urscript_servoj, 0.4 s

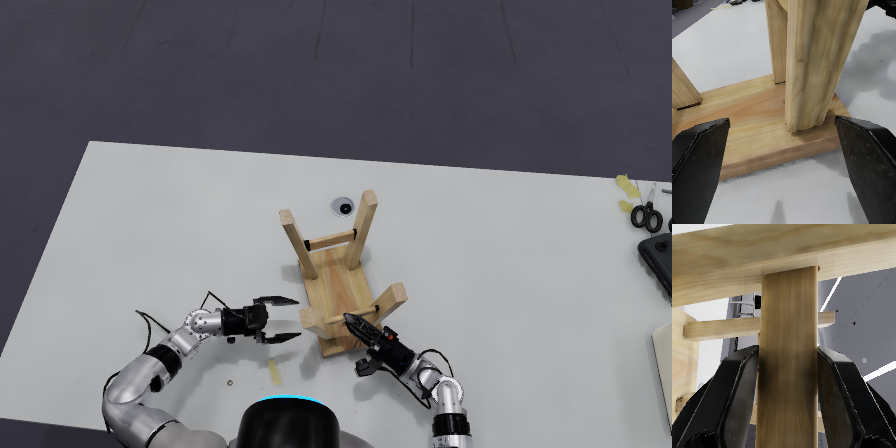R joints -2 -30 3 0 -69 -51 -18, 281 -56 129, 54 83 13, -15 -6 99, 28. L joints -40 59 -68 13 -54 -30 -44, 287 49 96, 19 -95 -23, -97 -15 -18, 56. Camera -30 -50 1043, 49 3 -87, 6 -100 0
servoj([-0.0355, -0.5230, 0.0518, 0.0064, -1.2060, -0.8983, -0.3202]) # right
rq_move(171) # right
servoj([-0.7054, 1.0355, -1.1944, 0.2354, -0.9403, -0.5207, -0.7664]) # left
rq_move(88) # left

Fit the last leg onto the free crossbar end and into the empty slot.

servoj([-0.3134, -0.7377, 0.1708, 0.4209, -1.4612, -1.2271, -0.8678]) # right
rq_move(255) # right
servoj([-0.5920, 1.1599, -1.1789, 0.1435, -0.8032, -0.6601, -0.5824]) # left
rq_move(86) # left
